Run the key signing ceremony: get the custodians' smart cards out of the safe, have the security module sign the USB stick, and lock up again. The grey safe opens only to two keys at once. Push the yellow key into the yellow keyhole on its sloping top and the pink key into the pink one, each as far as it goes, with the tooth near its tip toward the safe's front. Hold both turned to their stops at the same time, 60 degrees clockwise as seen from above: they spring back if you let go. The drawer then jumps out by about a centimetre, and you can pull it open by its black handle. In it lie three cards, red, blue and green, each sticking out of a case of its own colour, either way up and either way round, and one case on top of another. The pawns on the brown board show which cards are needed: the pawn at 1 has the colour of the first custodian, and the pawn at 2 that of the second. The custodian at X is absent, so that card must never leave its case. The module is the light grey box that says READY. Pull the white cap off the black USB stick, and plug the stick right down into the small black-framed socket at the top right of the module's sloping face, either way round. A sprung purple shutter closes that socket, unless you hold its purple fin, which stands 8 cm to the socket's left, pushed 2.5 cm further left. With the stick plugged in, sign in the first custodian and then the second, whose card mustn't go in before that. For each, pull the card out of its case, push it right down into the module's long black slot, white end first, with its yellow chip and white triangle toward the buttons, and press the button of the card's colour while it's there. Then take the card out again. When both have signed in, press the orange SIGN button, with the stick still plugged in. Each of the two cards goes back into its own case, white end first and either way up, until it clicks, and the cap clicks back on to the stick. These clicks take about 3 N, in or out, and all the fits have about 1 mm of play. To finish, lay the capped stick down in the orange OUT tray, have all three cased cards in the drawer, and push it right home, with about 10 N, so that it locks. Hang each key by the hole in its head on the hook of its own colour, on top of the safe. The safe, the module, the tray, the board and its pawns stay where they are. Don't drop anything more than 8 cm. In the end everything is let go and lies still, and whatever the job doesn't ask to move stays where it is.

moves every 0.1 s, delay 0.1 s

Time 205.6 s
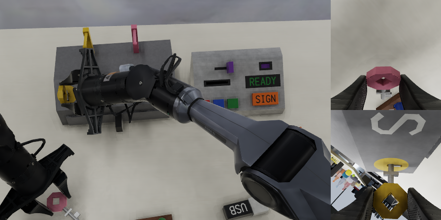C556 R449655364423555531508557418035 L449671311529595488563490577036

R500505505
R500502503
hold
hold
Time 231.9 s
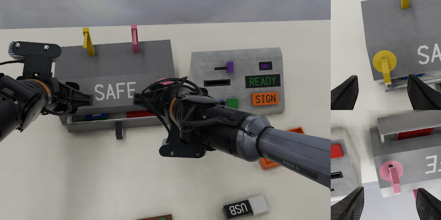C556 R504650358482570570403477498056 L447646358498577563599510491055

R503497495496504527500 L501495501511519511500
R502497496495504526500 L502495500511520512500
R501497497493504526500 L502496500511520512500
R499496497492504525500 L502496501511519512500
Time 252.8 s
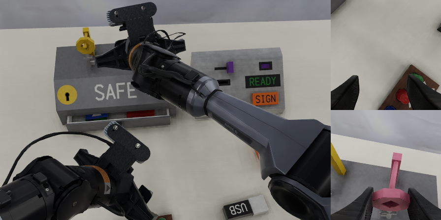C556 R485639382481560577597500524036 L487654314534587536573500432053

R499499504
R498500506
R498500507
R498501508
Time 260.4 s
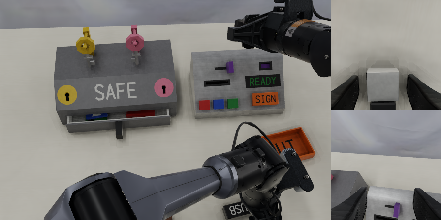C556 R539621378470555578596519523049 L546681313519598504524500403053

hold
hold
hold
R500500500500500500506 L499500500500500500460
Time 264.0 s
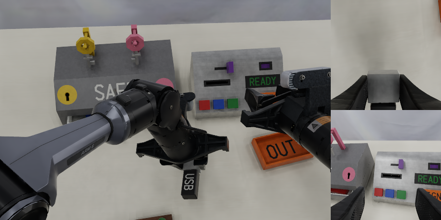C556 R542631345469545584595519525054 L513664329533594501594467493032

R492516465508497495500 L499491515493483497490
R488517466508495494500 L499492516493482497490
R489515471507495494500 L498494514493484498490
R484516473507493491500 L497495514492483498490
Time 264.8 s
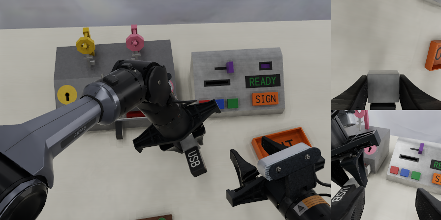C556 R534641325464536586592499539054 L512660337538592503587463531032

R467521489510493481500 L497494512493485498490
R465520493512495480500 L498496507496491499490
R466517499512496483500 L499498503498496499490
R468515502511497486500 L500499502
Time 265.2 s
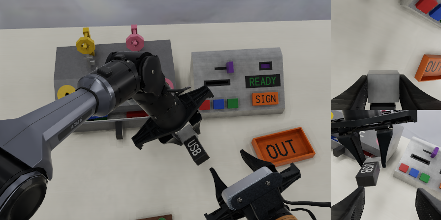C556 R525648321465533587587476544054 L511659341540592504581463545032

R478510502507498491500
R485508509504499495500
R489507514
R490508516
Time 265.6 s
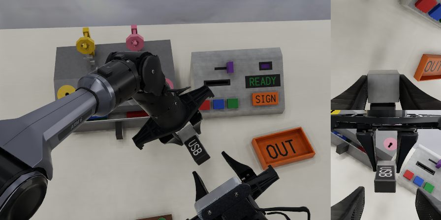C556 R519651323466529590583464543054 L511659341540591504581462546032

R490506512
R490505510
R490505509
R491505509
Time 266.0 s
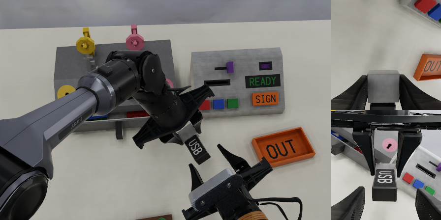C556 R518652327467529590583463542054 L511659341541591504581462546032

R491506509
R491507508
R491507508
R492507505
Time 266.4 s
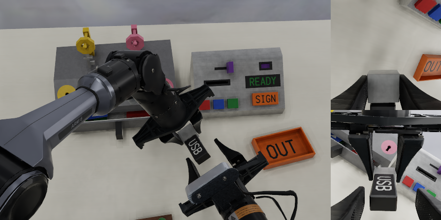C556 R517652329467528590583462542054 L511659341541591504580462546032

R493506503
R494506501
R494506500
R494506500
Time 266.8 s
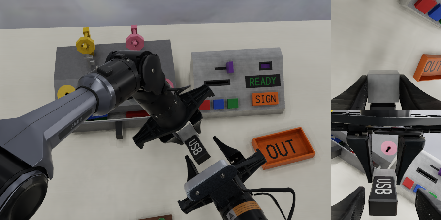C556 R516652331467528590583462542054 L511659341541591504580462546032

R494506500
R495505500
R497504500
R498502500
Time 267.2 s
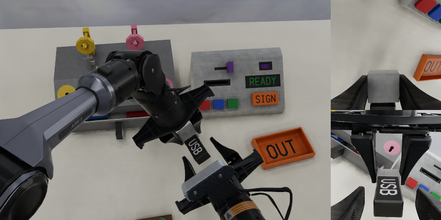C556 R515654331466529590582463543054 L511659341541591504580462546032

hold
hold
hold
hold
R501500500500500500460
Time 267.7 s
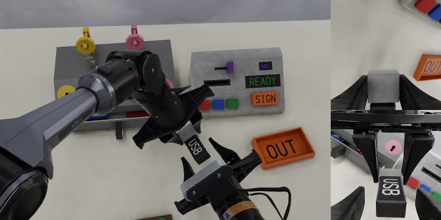C556 R515654331466529589582464544054 L511659341541591504580462546032

R500500500500500500460
R500500500500500500460
R501500500500500500474
R500500500500500500474
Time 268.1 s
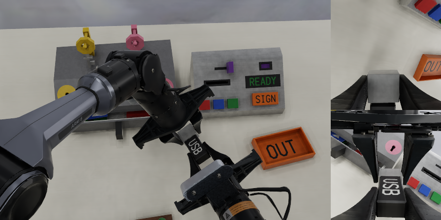C556 R515654331466529589582464543027 L511659341541591504580462546032

R500500500500500500474
R501498498497500499490
R502495495494499497490
R505492486494499497490
R508489477497499498490
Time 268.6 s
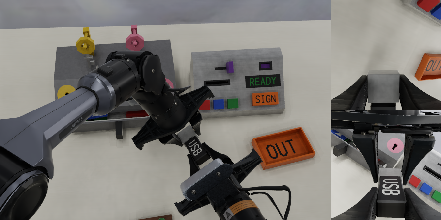C556 R515654330465533588581464546027 L511659340540591502581463546032

R512488472 L500499503
R514487470500500499490 L499499503
R524489485496503504490 L500499503
R536491502492507509490
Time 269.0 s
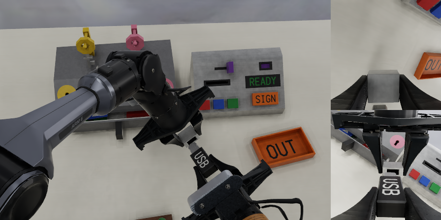C556 R518650322465536587581465547027 L511659341541591502580463547032

R532495507492507509490
R534498508491507511490
R536498508490507512490
R531498506492506510490
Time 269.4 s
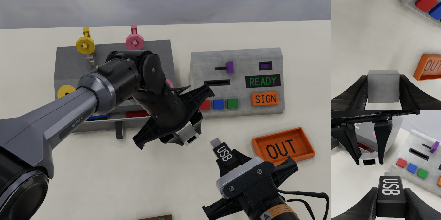C556 R529649325469541586588478542027 L511659341541591503580463546032

R527498506493506509490 L492505487500498505490
R525497508493507509490 L484510476501495509490
R527497510492508510490 L477515467502492512490
R519497506495505507490 L484510474502495509490
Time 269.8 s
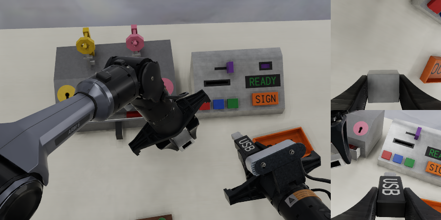C556 R538648329472547584593492535027 L508661337535594505580467550032

R520496510494506507490 L486511473502494510490
R524494516493508508490 L485512470502492511490
R524493518493509508490 L484513468502491512490
R522490524492508508490 L493515471502491513490
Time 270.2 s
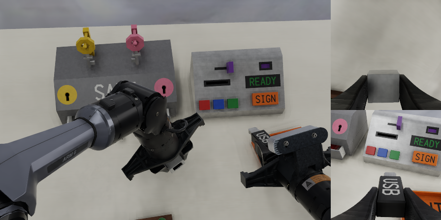C556 R546649333476553582596502526027 L503665328523597509580476555032

R521489529490507508490 L501516475502490514490
R517490527491505507490 L505514479502491512490
R515494529489504504490 L511517482501491514490
R514496533487503501490 L518518486500491515490
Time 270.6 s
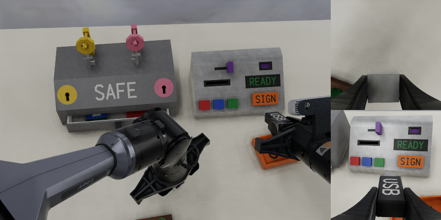C556 R553646342479560577598513517027 L504668321509599514576484563032

R514496536487503500490 L522517487500490515490
R512495538488503497490 L518518489500491514490
R511496539488503495490 L514520490500493512490
R511497539488503493490 L511520491500494511490
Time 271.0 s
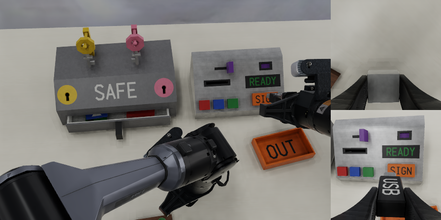C556 R556645355482570569598514512027 L513673319495599515572493569032

R507497539490502492490 L505520493500496508490
R502497535492502493490 L499518494499498506490
R500498530494501493490 L496515496499500505490
R498498524495501494490 L496513497499500503490
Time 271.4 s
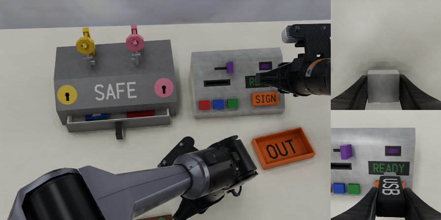C556 R558645368490579561599507507027 L516679318488598515569497572032

R496498519496500495490 L497511497
R496500515498500497490 L498508497
R497502512 L496507496
R497503509 L495506496499501503490
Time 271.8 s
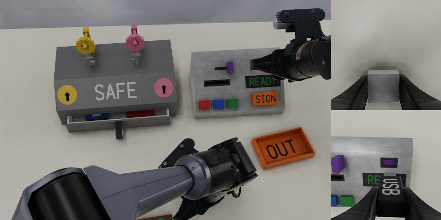C556 R558646374495582557600502506027 L516680318488598515569497573032

R497502508500499499490 L495506496499501503490
R496501508 L495506496499501503490
R496501509 L495506496499501503490
R497501508 L495505496499500503490
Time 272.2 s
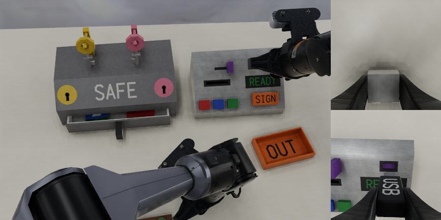C556 R558648376496583556600501506027 L516681318488598515569497573032

R497499505 L497503497
R497497503 L498501498
R496495503 L498501498
R497495503 L498501498
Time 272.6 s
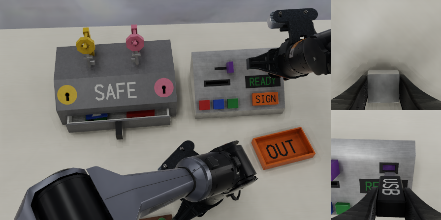C556 R558649377496583556600501506027 L515682317487598515569498572032

R497495502 L498501499
R497496502
R497496502
R497496502
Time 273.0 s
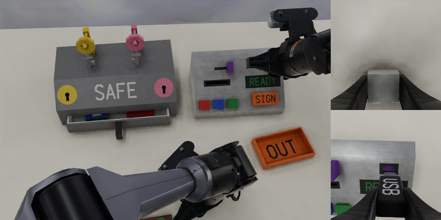C556 R558649378496583556600501506027 L515682317486598515569499572032

R498497501
R499498500
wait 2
L500500500500500500514
L500500500500500500513
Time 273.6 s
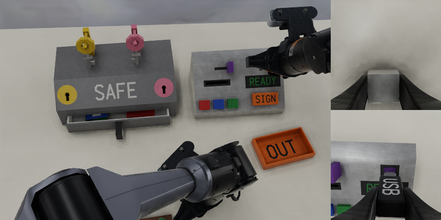C556 R557649378496583556600501506027 L515682317486598515569499572033

L500500500500500500511
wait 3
L501488501500501498500
L501476502500502497500
L502474506499507492500
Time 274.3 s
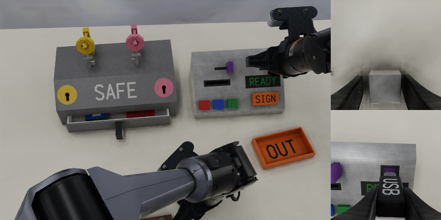C556 R557649378496582556600501506027 L515681317486598514569500572044

L505474508499511487500
L506477512500514482500
L509480516502515480500
L510479518506516479500
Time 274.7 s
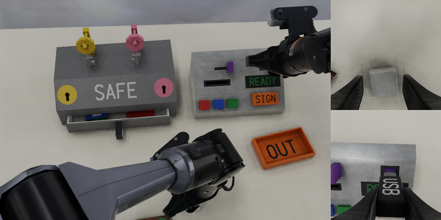C556 R557648378495582557600501506027 L514676318497599513576493565044

L511477520508516479500
L512477521511516480500
L513477522513515480500
L515477522515515482500
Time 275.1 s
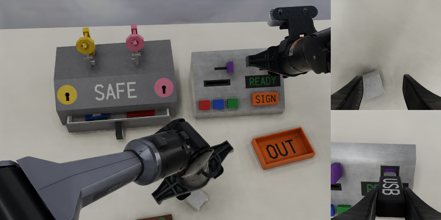C556 R557648378495582557600501506027 L515672323519596518583474550044

L515477522516515483500
L514476524519513485500
L513476526521512486500
L513476528523511488500
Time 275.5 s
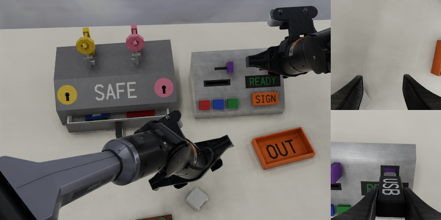C556 R557648378496582557600501506027 L518669329536589528584456531044

L513476529524511490500
L515476528525510491500
L517476527526510492500
L515478528526508495500
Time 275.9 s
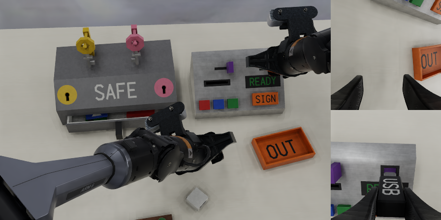C556 R557648378496582557600501506027 L521666336547578541583445509044

L513481528526506498500
L512484528526505500500
L511485528527503502500
L512485527527502503500
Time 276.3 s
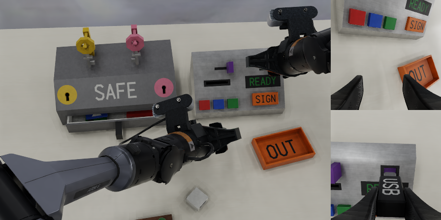C556 R557648378496582557600501506027 L524663344551566556583445488044

L514484527527502503500
L516482528527502504500
L517480529527501504500
L516480528527499505500
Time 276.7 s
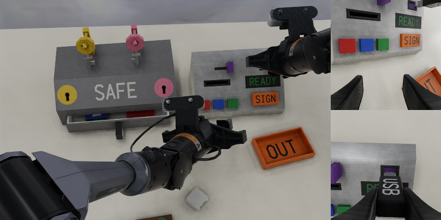C556 R557648378496582557600501506027 L528663351549554568586457472044

L515481527526498506500
L515481527526496507500
L516481527526495507500
L516480528526494506500
